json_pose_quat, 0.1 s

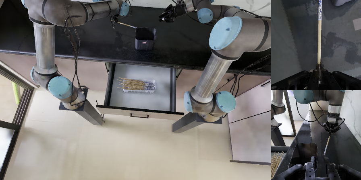R 554 -84 214, -4 82 -57, 100 5 0, 26. L 639 241 70, -1 0 -100, -96 28 1, 4. Camera -304 28 1054, 36 1 -93, 9 -100 2
{"right": {"position": [0.554, -0.084, 0.214], "rotation": [0.335, -0.610, -0.644, -0.318], "gripper": 0.026}, "left": {"position": [0.639, 0.241, 0.070], "rotation": [0.002, 0.601, -0.800, -0.003], "gripper": 0.004}}

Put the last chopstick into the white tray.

{"left": {"position": [0.640, 0.241, 0.074], "rotation": [0.001, 0.600, -0.800, -0.002], "gripper": 0.000}}
